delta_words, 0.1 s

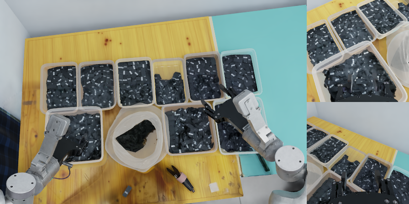R 166 837 269, -54 39 75, 77 -12 62, 58. L -222 917 179, 26 70 66, 93 1 -38, 42. Camera 1020, 0 96 29, 100 0 0

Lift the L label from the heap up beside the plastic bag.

R right 0 tipaway 0 close 1 L down 8 tipnear 1
